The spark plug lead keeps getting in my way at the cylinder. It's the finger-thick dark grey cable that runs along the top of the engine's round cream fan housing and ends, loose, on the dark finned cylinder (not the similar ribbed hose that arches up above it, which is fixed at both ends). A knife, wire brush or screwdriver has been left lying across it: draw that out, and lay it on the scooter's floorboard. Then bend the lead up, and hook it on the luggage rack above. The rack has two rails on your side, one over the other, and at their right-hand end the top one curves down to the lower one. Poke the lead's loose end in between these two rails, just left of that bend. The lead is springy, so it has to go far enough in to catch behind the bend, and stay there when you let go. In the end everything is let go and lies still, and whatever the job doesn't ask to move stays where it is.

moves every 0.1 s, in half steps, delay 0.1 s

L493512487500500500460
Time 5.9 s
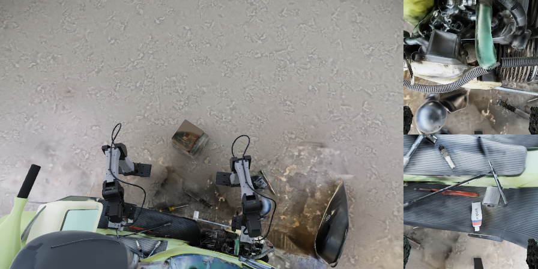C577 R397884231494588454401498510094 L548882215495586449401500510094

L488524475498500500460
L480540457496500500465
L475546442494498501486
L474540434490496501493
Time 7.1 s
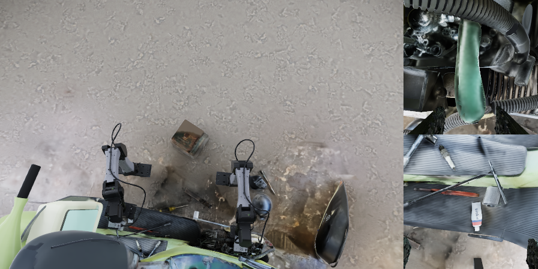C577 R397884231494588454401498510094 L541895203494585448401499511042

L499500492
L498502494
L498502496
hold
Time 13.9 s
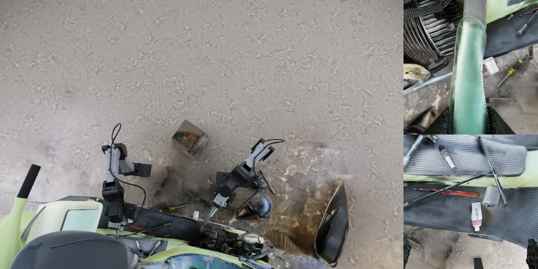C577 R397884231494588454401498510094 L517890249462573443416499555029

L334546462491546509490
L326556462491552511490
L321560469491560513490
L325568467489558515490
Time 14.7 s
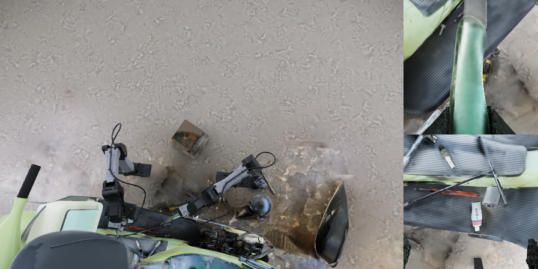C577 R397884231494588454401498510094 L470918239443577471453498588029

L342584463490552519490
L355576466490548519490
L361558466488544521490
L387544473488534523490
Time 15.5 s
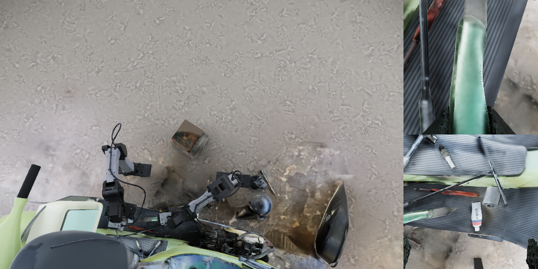C577 R397884231494588454401498510094 L441947230433574491484497599029

L478548500495506510490
L487542507497506508490
L491544511499506506490
L495540514
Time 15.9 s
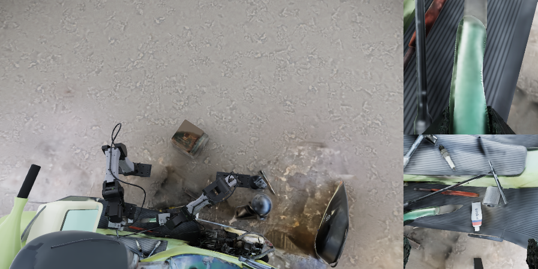C577 R397884231494588454401498510094 L437951228430571490486499599029

L497534514
L497526516502504502514
L497524516502504500513
L499526516502504500512
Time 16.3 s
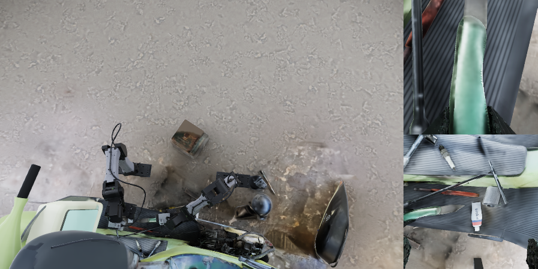C577 R397884231494588454401498510094 L437953228429570490486500599035

L501526516
L503526514
L503520512
L501510508
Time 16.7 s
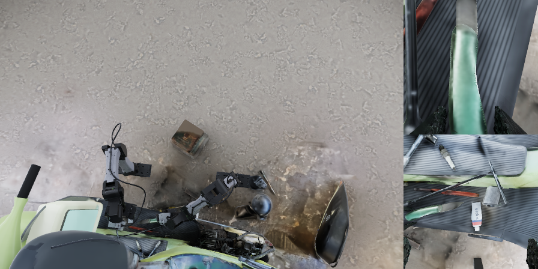C577 R397884231494588454401498510094 L437955228429570491487499599041

L499502506
L499500506
L498500504
hold
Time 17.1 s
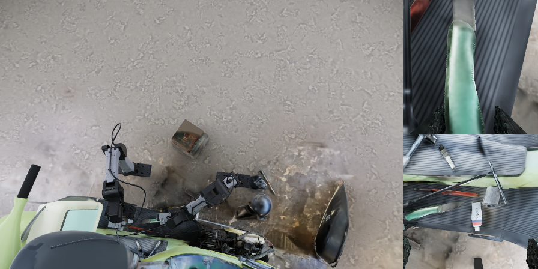C577 R397884231494588454401498510094 L437956229429570492487499599041

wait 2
L508474503498500498500
L514448503
L531410507492500495500
L547374508485500493500
L581354505469500487500
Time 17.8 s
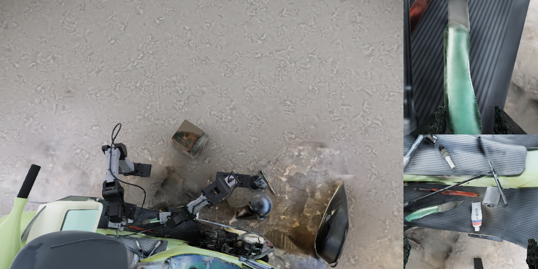C577 R397884231494588454401498510094 L439951230430571492489500599041

L613362505456500476500
L645384506445500464500
L665406506440498455500
L677418501438498451500
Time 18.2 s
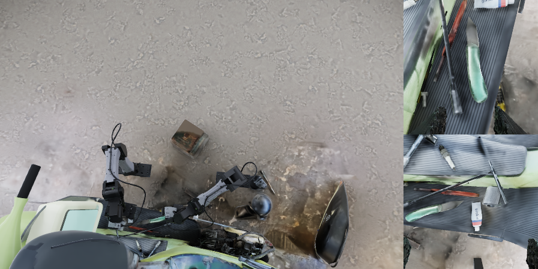C577 R397884231494588454401498510094 L451926232431569478492523597041

L680420497434496449500
L686426486431496448494
L691434478429496446494
L695448460427494446500
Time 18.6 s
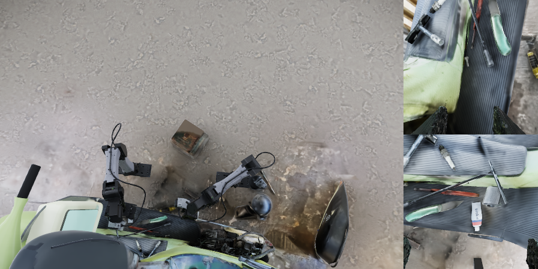C577 R397884231494588454401498510094 L472910233440567456500555583037

L694460450427494444500
L682470443429496446500
L666472440432500450500
L627484433442502457500
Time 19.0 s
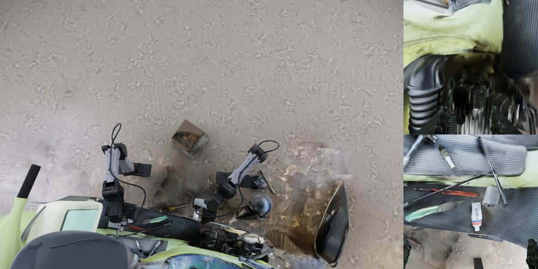C577 R397884231494588454401498510094 L501904225456558431512580559036

L586484425451508468500
L538480433462514481500
L519478438469512489500
L503474462476510496500
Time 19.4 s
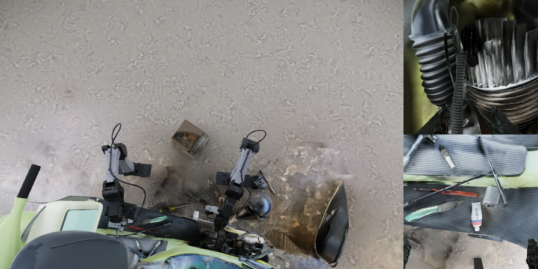C577 R397884231494588454401498510094 L516906214465551421526586544036

L502472478482506500500
L503470490484502501500
L507472493488498503500
L509476493490496503500
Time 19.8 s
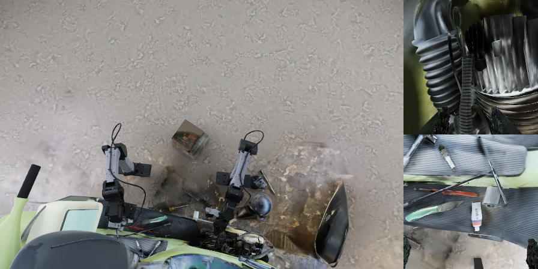C577 R397884231494588454401498510094 L515906211462548421531587538036

L512480495492496503500
L510482497492496503500
L508484499494498502500
L504488500
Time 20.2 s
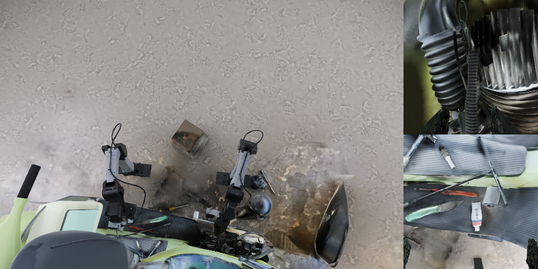C577 R397884231494588454401498510094 L516904210463546420530588537036

L502496500
hold
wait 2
L499504484
L499508468
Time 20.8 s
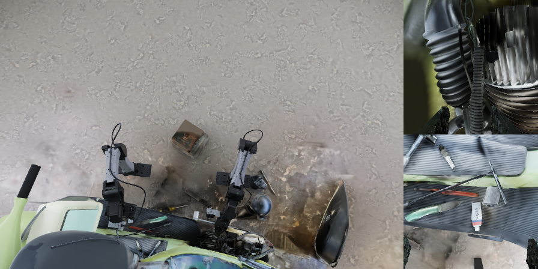C577 R397884231494588454401498510094 L516903210462544419529589535036

L494516456
L490518453
L484514455
L482506457
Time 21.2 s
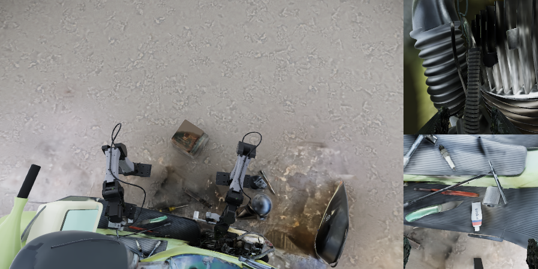C577 R397884231494588454401498510094 L516907205463546420529588537036

L483504459
L483506461
L488500473
L491494483
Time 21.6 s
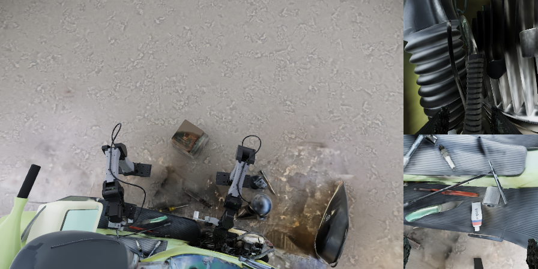C577 R397884231494588454401498510094 L514909199463546419529588537036

L493492491498498500465
L495494492498498500465
L495496492500498500486
L496496494500498500493
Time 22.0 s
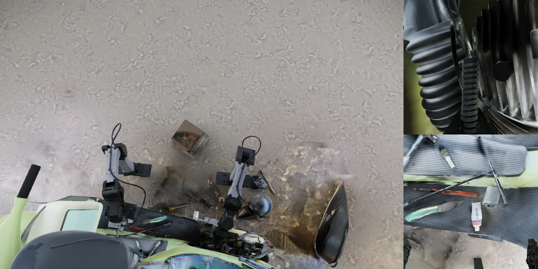C577 R397884231494588454401498510094 L514909198463545419529589536009

L494494495500500500493
L494490497498500500493
L494490499
L494490501
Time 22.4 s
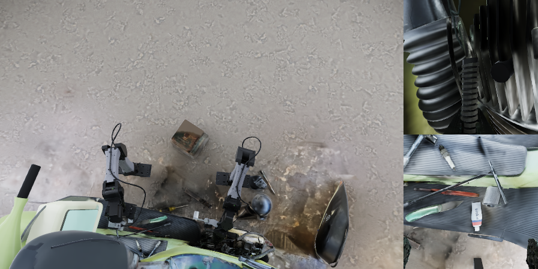C577 R397884231494588454401498510094 L514910198465546418529588537009

L494490501
L494492501
L494494502
L494498502
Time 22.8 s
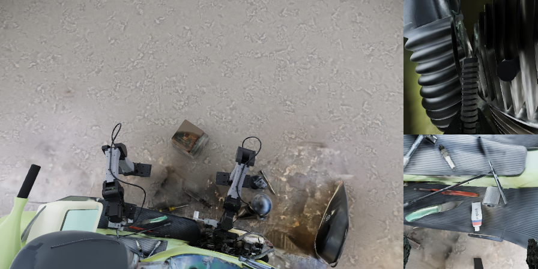C577 R397884231494588454401498510094 L514909197465545418529589536009

L494498502
L494498502
L494498502
L496498502
L496498502
L496498502
L496498502
L496498502
L496498502
L496498502
L505480518503498512493
L515462531506492524493
L528436550509484539493
L543422559514476551493
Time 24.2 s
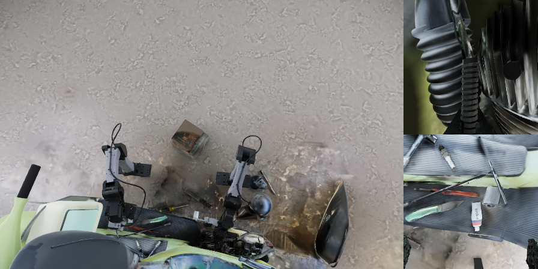C577 R397884231494588454401498510094 L514905200462543418523590536009

L557422553521470560493
L562432547528466566493
L567444536532464570493
L569452530536462571493
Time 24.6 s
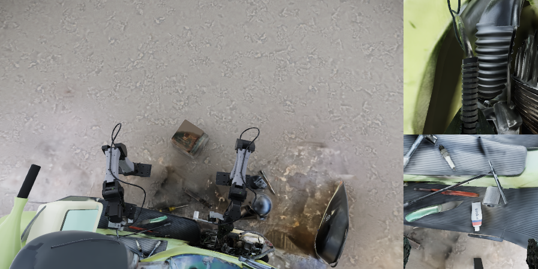C577 R397884231494588454401498510094 L518888208458532415493592538009

L572456526538460573493
L574460524538458575493
L576466520538458575493
L578470518537458577493
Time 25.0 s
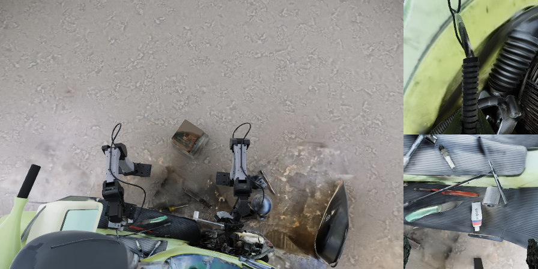C577 R397884231494588454401498510094 L527876210459526413458580543008

L579472513537458577493
L577474510537460579493
L574478502537460581493
L572480496535462581493
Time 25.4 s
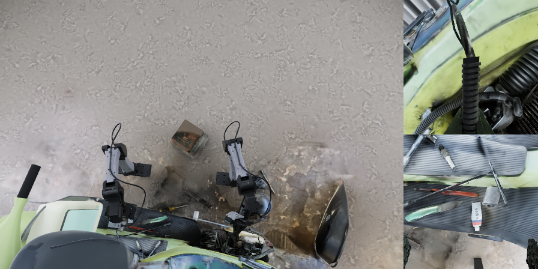C577 R397884231494588454401498510094 L537866212465522409428556541008

L569484486535462581493
L569486480533462582493
L559492481528466570493
L551494486523470560493
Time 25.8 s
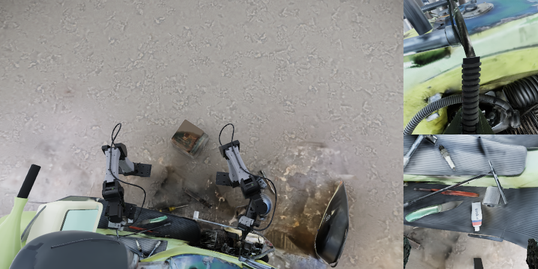C577 R397884231494588454401498510094 L545861208470522407409523535008

L538500495518476543493
L530502499515480531493
L524504504512484521493
L525504506509484515493
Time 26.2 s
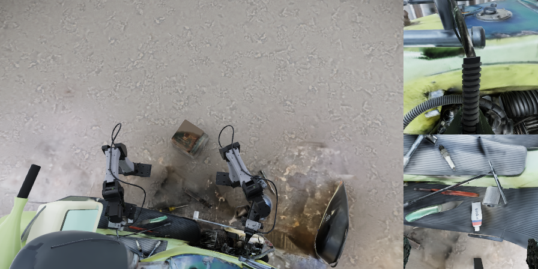C577 R397884231494588454401498510094 L547860206471523407405506531008

L525504506509486513493
L523504508509486513493
L519506506507488509493
L512508503507492507493
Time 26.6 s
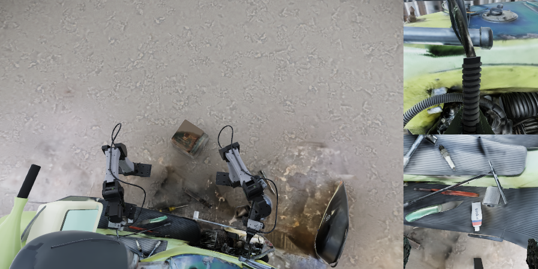C577 R397884231494588454401498510094 L549860206473523406404502528008

L508508503504494504493
L508506501504494502493
L506506501
L504504502
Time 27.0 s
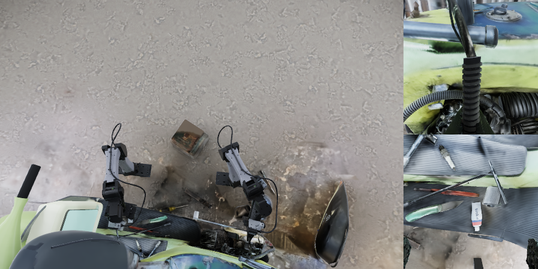C577 R397884231494588454401498510094 L550860207475524406403499526008

L504504500
L502504500
hold
hold
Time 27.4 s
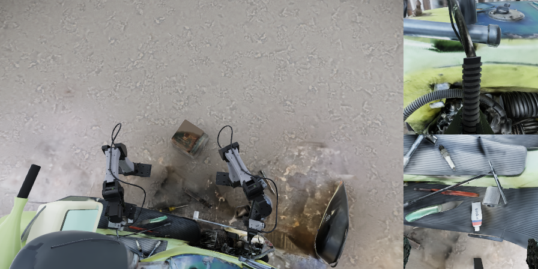C577 R397884231494588454401498510094 L550861207476525406403498525008

hold
hold
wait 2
L517502487510506495493
L536502471519512492493
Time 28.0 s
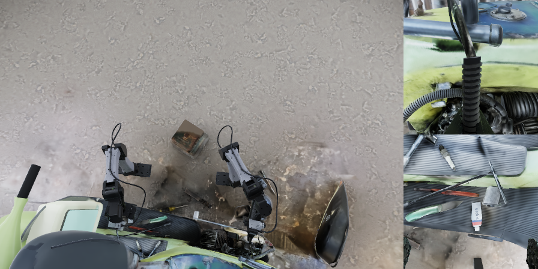C577 R397884231494588454401498510094 L551861207476525406403499524008

L538502453521514492493
L524508448520518494493
L502514452514518495493
L494510450508514495493
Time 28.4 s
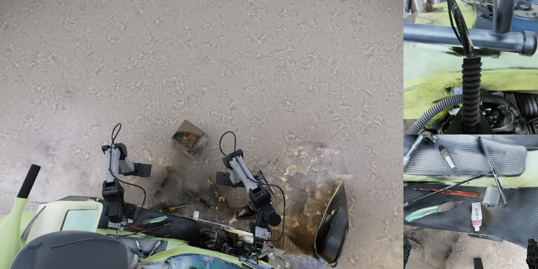C577 R397884231494588454401498510094 L557859200475535410403498526008

L490510449504510496493
L489506445500508496493
L492500454499504490493
L493494462497500482493
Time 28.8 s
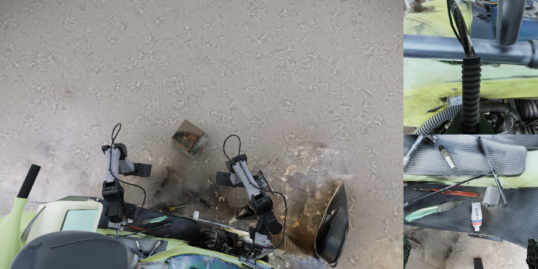C577 R397884231494588454401498510094 L555860194471538412405497531008

L494492472494500472493
L494490480491502465493
L497486484489502461493
L497484486488502457493
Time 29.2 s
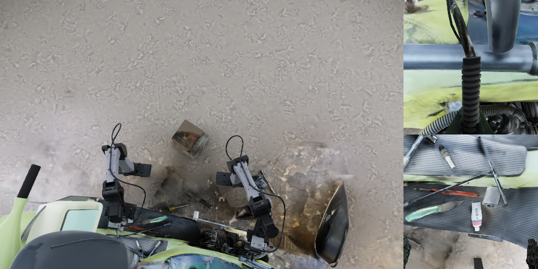C577 R397884231494588454401498510094 L553861192475542413405505530008

L499484488489502467493
L499484490488504475493
L499484492489506483493
L497484492489506487493
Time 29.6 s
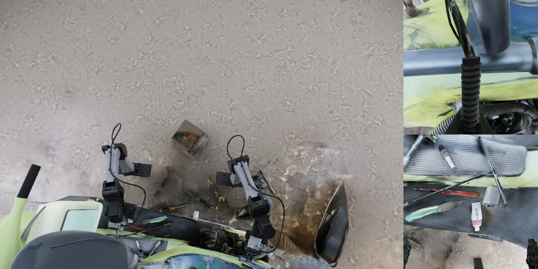C577 R397884231494588454401498510094 L553861191480544413406516529008

L497484492489506487540
L497484492489504489540
L497484492491504491533
L501490490493502493507
